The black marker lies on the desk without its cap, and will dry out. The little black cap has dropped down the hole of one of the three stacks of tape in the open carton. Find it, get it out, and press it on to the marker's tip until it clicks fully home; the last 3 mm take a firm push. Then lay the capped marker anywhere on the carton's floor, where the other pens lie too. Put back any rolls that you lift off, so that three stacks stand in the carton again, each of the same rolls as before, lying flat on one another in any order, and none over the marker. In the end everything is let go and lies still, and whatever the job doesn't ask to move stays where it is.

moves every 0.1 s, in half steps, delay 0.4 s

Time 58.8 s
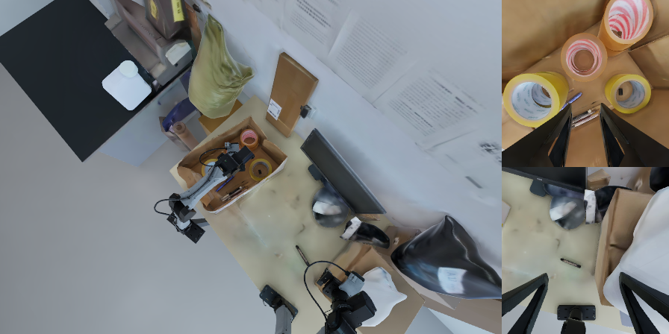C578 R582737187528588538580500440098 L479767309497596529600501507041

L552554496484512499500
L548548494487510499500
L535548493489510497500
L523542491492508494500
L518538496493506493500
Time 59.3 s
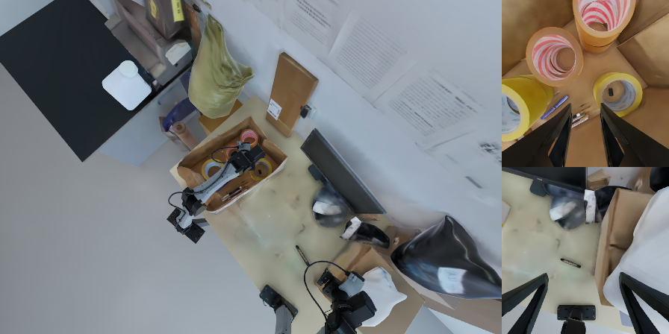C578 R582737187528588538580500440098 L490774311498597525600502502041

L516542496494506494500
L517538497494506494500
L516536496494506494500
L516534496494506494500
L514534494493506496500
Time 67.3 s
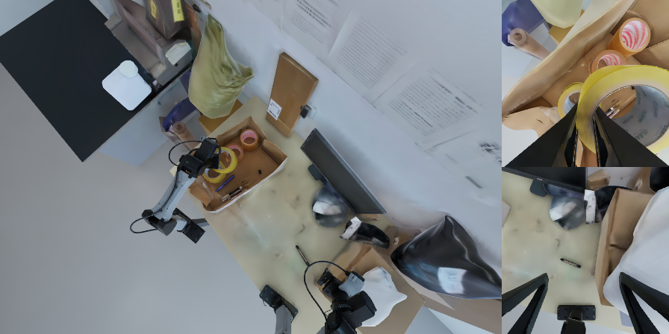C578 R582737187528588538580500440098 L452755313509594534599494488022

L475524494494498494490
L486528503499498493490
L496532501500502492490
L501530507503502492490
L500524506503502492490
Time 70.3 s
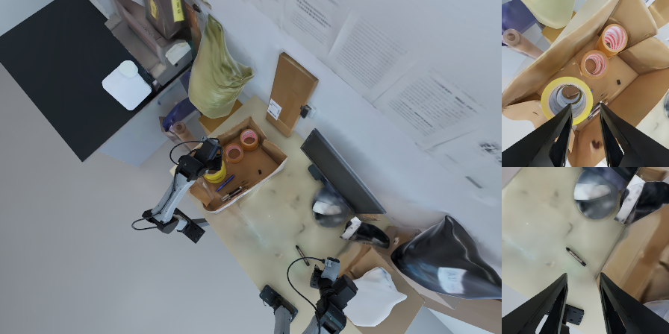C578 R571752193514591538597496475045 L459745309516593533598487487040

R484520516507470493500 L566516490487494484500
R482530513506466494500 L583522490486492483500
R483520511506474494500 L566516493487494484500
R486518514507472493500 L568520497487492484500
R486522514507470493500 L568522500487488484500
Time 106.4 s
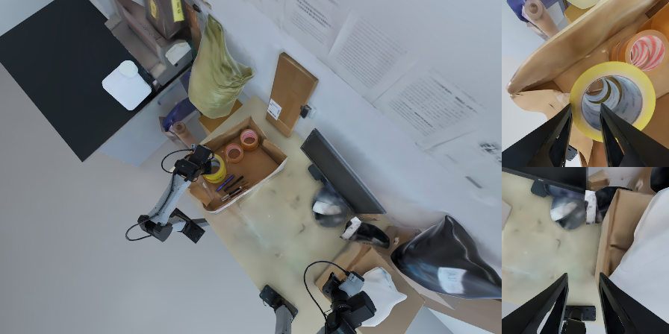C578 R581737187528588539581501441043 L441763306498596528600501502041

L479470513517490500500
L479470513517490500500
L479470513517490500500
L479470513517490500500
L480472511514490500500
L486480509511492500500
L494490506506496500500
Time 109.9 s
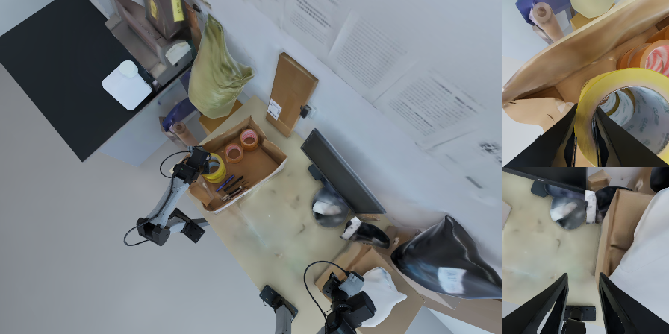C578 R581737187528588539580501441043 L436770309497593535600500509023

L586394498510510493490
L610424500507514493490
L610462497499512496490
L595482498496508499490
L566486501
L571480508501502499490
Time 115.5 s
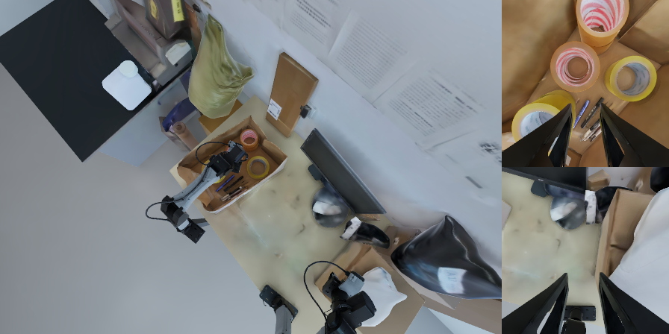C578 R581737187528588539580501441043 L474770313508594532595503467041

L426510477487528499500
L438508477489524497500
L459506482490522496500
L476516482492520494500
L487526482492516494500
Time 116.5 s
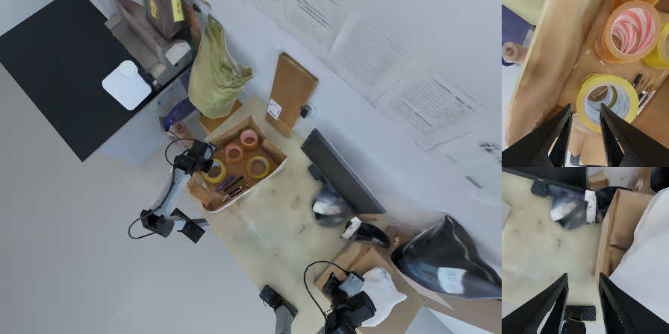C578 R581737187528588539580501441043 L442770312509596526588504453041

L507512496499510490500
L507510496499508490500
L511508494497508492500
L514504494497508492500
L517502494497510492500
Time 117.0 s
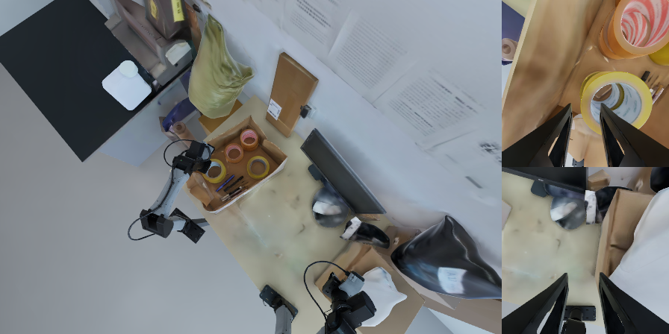C578 R581737187528588539580501441043 L440774312509596525588504452041

L517502494497510492500
L516502493497510492500
L517502491497508492500
L516502490494508492500
L516502490494508492500
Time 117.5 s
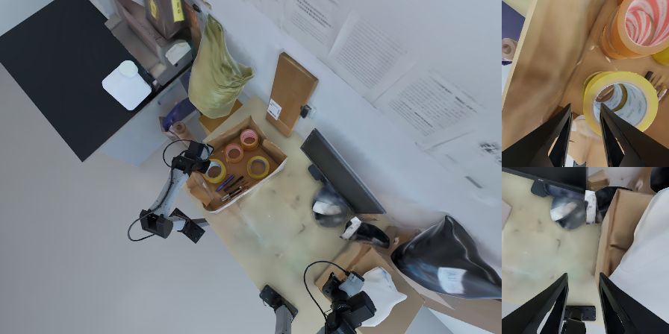C578 R581737187528588539580501441043 L439774313510596526588504452041

L516502490494508492500
L514502491496508493500
L514502491496508493500
L514502491496508493500
L514502491496508493500
L514502491496508493500
L514502491496506493500
L510502493497504494500
L506502494
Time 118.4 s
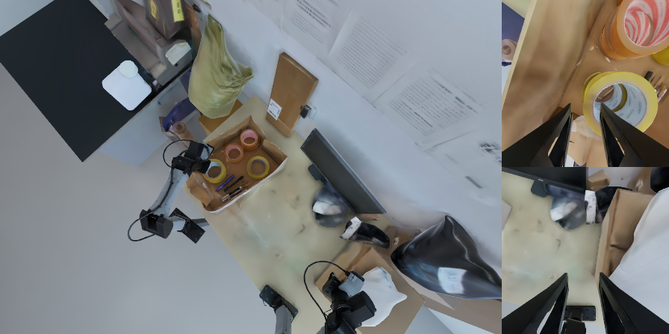C578 R581737187528588539580501441043 L439774313510596526587504451041

L504502496
L503500497
hold
hold
L501516499
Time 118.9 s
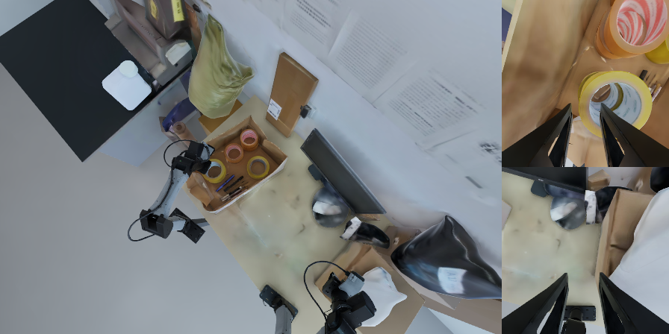C578 R581737187528588539580501441043 L440775312513596524586501449041

L500534500
L499546501
L500546508
L501536513
L503530514
L504524513
L504518510
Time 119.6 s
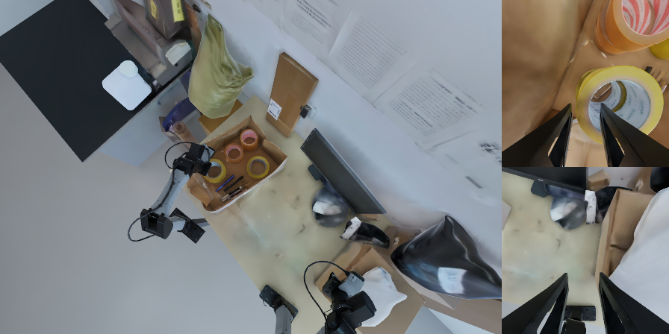C578 R581737187528588539580501441043 L440780311513597522586500449041

L503514508501500499460
L501512507500500500460
L503510506497502500479
L501510504497500500479
L501476496496498499479
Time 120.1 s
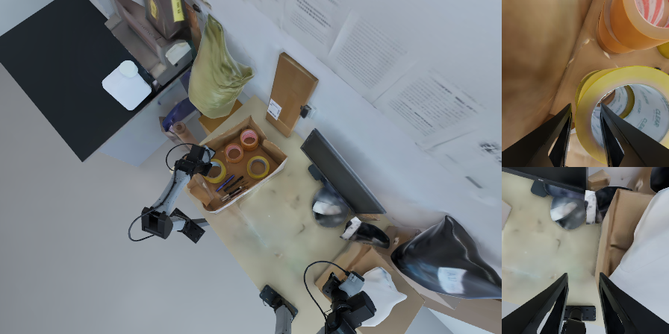C578 R581737187528588539580501441043 L440785311514596524586500449031

L504442487493496496490
L516400484493492499490
L533366487497490497490
L569366499501490496490
L599388497499494499490
L602438497493494501490
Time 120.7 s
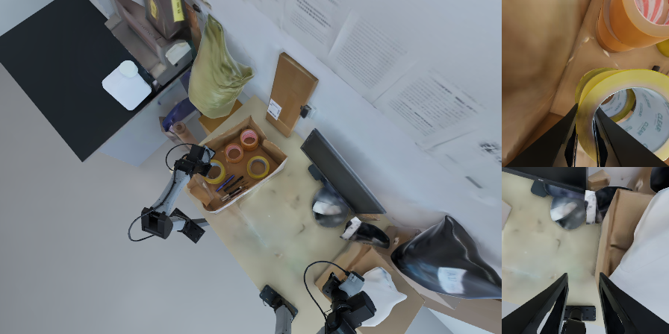C578 R581737187528588539580501441043 L440782310514596522586500449022

L592474501492492503490
L576488506493488504490
L557486508496488504490
L565484514501488501490
L574488514503488500490
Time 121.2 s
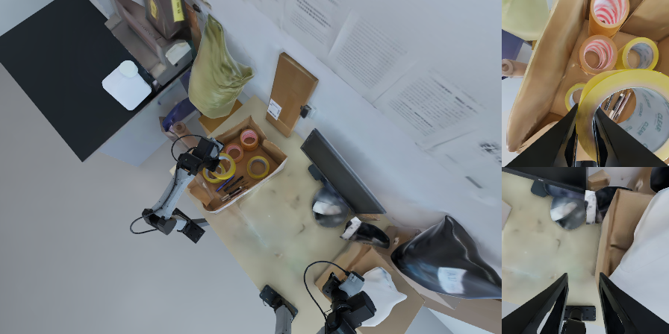C578 R581737187528588539580501441043 L457759312519594527585498447022

L586494515504488501490
L574496514503490500490
L566502515504488499490
L561504515504488499490
L571504520507488499490
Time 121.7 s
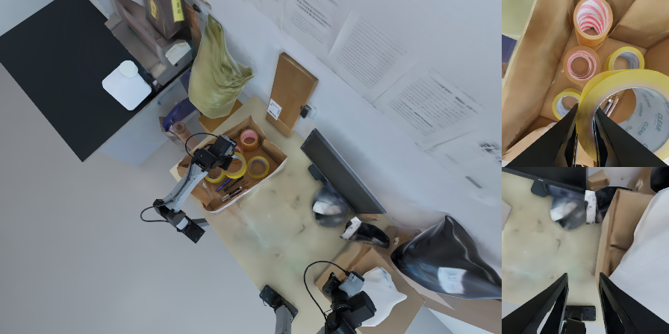C578 R582737187528588539580501441043 L470758314518595525586497449022

L582508520508490497490
L582516520507490496490
L578522521508490494490
L576524528511488492490
L582522534514488489490
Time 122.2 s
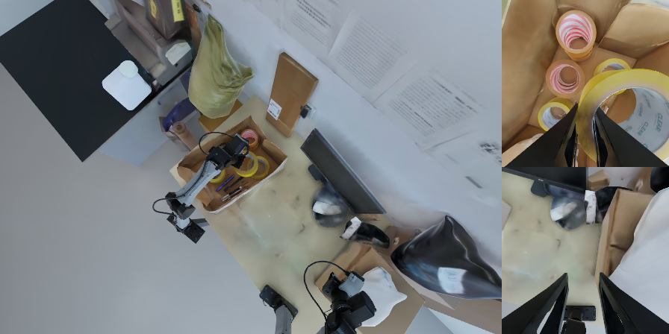C578 R582737187528588539580501441043 L484761315518595526587497451022

L582530534516490487490
L579540534517492486490
L559546525514492489490
L541556521511492494490
L523560514507494501490
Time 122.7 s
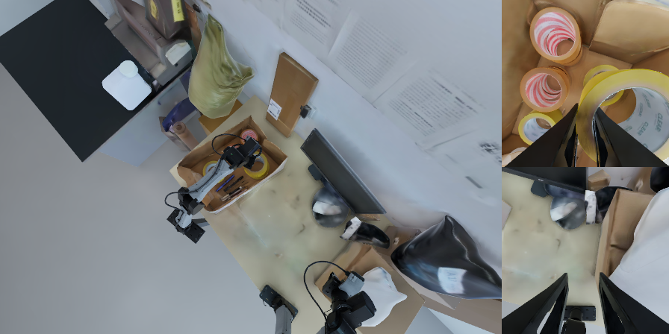C578 R582737187528588539580501441043 L495769316517595524588497452022

L514558511506494503490
L510552507504496507490
L504550504503496508490
L511530508506496506520
L516522510506496503520
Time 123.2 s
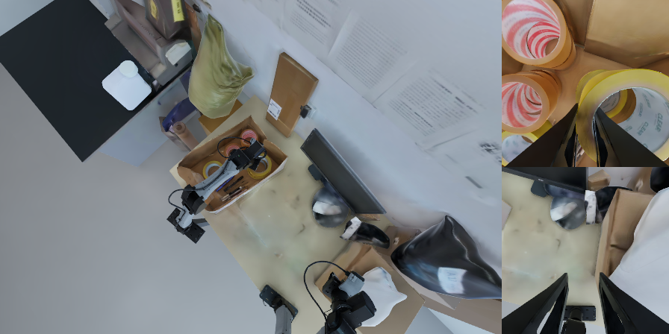C578 R582737187528588539580501441043 L499780316517595525588497453022

L517512511507496501518
L514514508506496503500
L511514506504496504500
L510516504504496504500
L507488504503496506500
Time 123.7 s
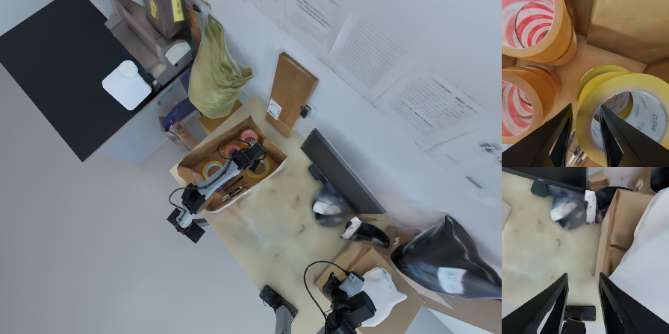C578 R582737187528588539580501441043 L498785316514596523589498454040

L507460504501498504500
L489422497501506504500
L466412483499514507500
L431442473494516511500
L408452470496516510500
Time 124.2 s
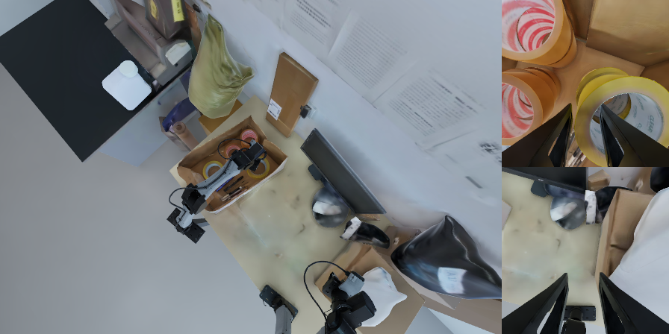C578 R582737187528588539580501441043 L499783317516595525589497454041

L394452476497514506500
L395466483500514503500
L404488486501516501500
L409506489500516500500
L448506499503514497500
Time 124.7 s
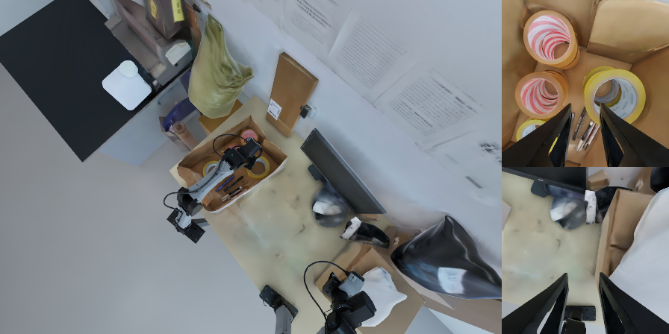C578 R582737187528588539580501441043 L493769316519595526585497448041

L456502507508514494500
L452506509510514493500
L432512506510512493500
L449502511510508493500
L455504514511508494500
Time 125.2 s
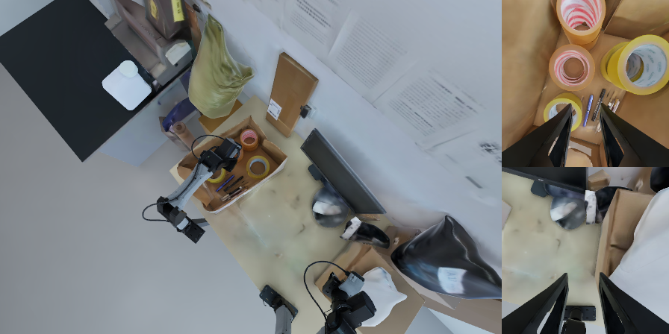C578 R582737187528588539580501441043 L472767313519595524582497443041

L455514514511508494500
L436528510510508496500
L453516513510506496500
L460518514511506494500
L462526516514506494500
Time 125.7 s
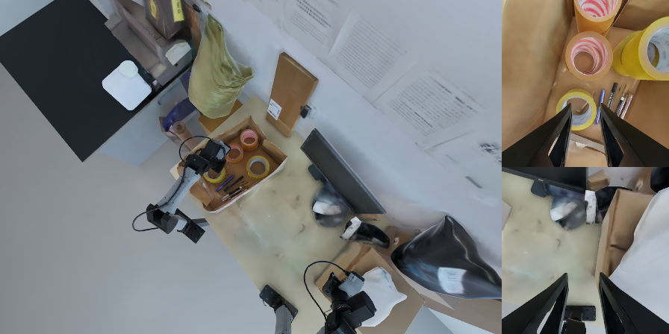C578 R582737187528588539580501441043 L460769313523594526580497440041

L451538513510502496500
L459526516510502496500
L482524518510504496500
L497526514510506496500
L500530511508504497500
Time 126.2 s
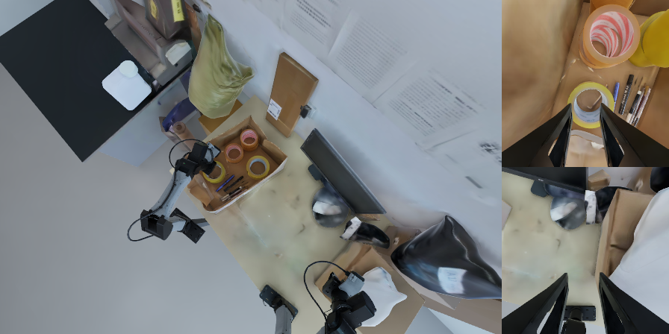C578 R582737187528588539580501441043 L447776313524593528580498440041

L499526513507502496500
L500518514508502497500
L500512514507502496500
L500510511506502497500
L499510510506502497500
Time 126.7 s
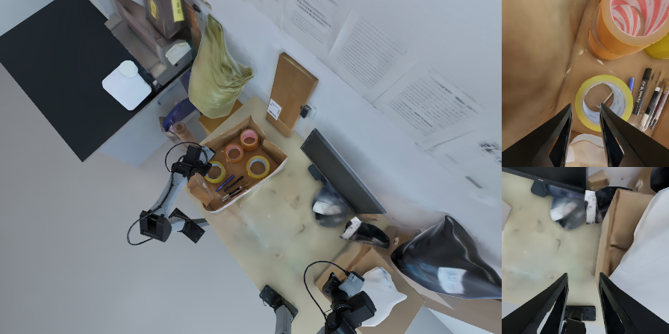C578 R582737187528588539580501441043 L441784313524592530580499440041

L500512508
L499514507
L501506507
L503502508
L503498508
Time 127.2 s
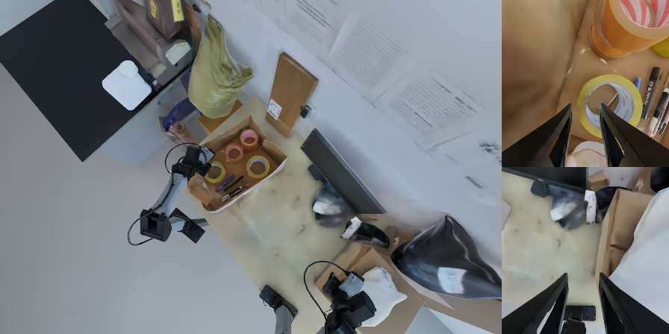C578 R582737187528588539580501441043 L440788314525592531579499439041

L504498507
L503500506
L503500506
L503500506
L504500504
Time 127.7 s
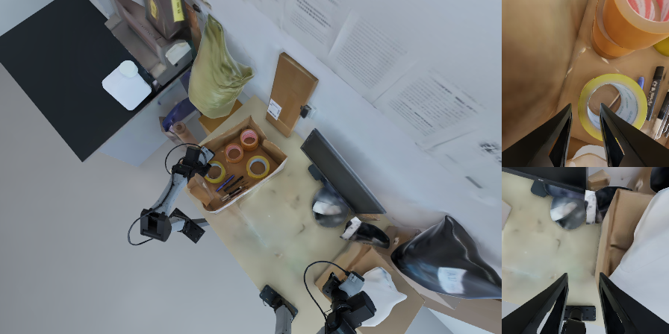C578 R582737187528588539580501441043 L440789314525591532579500439041

L504500504
L503500503
hold
hold
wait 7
L499520501
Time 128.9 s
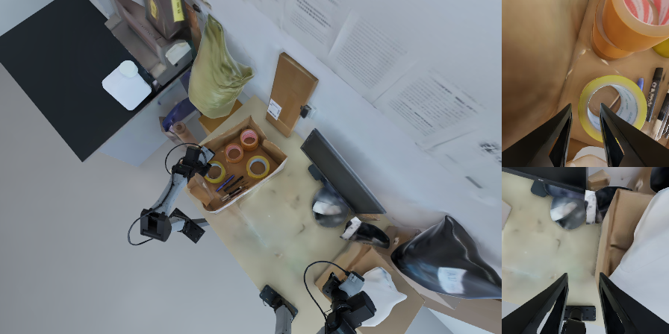C578 R582737187528588539580501441043 L440789315526591533579500439041

L497536503
L496548504
L497552508
L500548511
L501544510
L501534507
L501526507
L501522504499500501460
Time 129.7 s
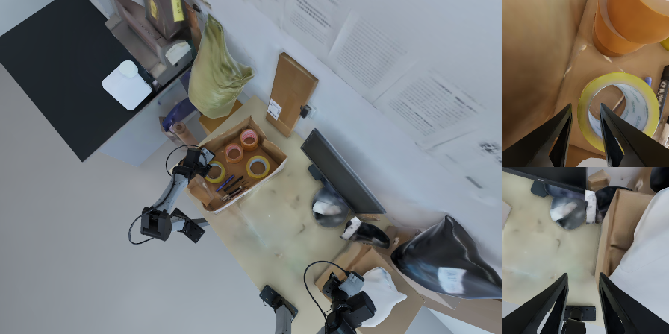C578 R582737187528588539580501441043 L440794314526591533579499439041

L500518503499500501460
L500518500496500501480
L497518500496498501481
L500484494494498500481
L501450487490496499490
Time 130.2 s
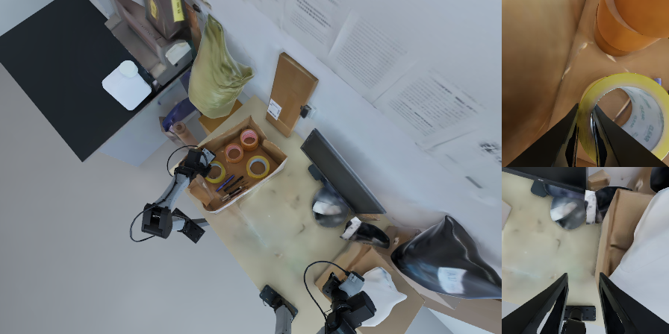C578 R582737187528588539580501441043 L440798315527590534579500439020

L506408483489490500490
L511370483490484501490
L523336491497480500490
L530328490501476501490
L545338486500476500490
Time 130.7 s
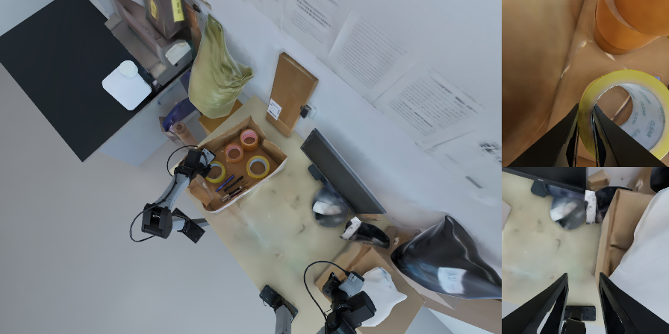C578 R582737187528588539580501441043 L440797314526591531579499439020

L552352482499476501490
L552386484497478503490
L551422491496480504490
L545454497494482506490
L545460500496484504490
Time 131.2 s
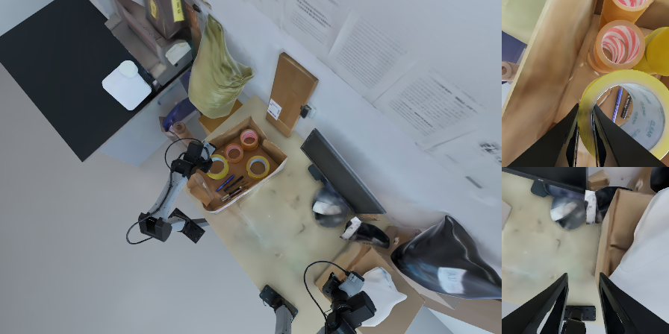C578 R582737187528588539580501441043 L447769315524591535584498445020

L554458506501484501490
L562454511507486499490
L569460513508486497490
L571464514508488497490
L578474515508486497490
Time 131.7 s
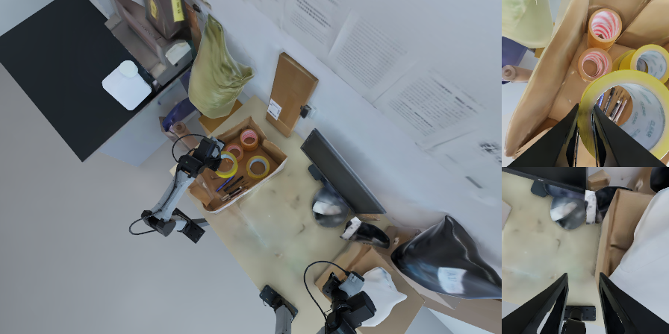C578 R582737187528588539580501441043 L459755314522591534586498450020

L582478517510486496490
L589482515510486496490
L569484515510488496490
L568488517511488494490
L569492518511488494490
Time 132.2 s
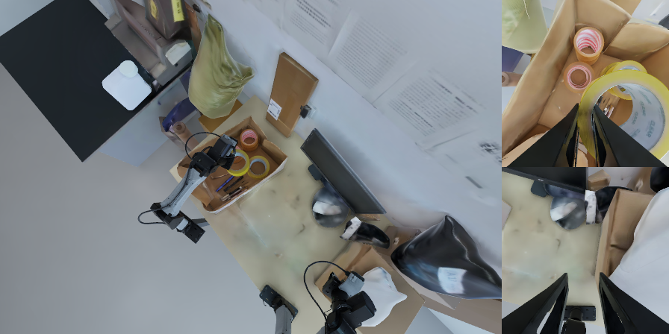C578 R582737187528588539580501441043 L474752315524590536587497451020

L586494524514488491490
L575490521514490491490
L575500521514490491490
L579500528517490489490
L565488531518490487490
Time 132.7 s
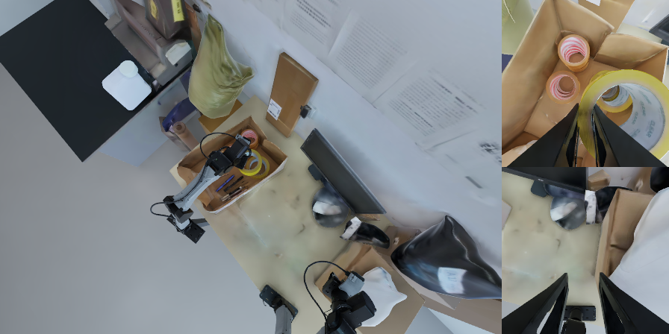C578 R582737187528588539580501441043 L488755316523590537588496453020

L555496530518492487490
L541500527518494487490
L525514523516494493490
L514534514510494501490
L504528507507494504490
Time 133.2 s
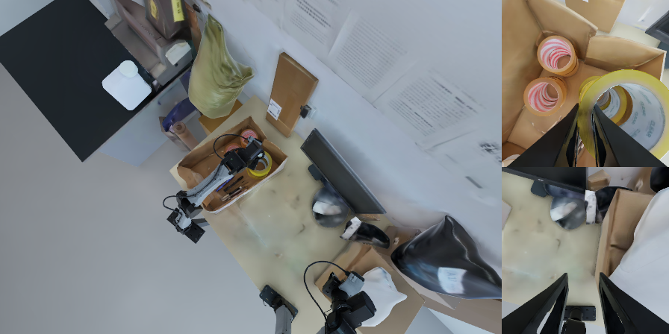C578 R582737187528588539580501441043 L499761316523591536588496453020

L501522504507496504490
L500520503506496506522
L499520501504496507522
L499520501503496508519
L499514501504496507500
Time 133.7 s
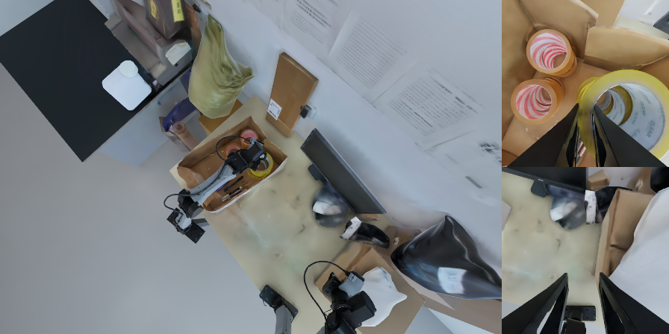C578 R582737187528588539580501441043 L501768317522591536588497453020

L500512503504496507500
L500512503504496507500
L497482503501496507500
L494452500501496507500
L473418484500504508500
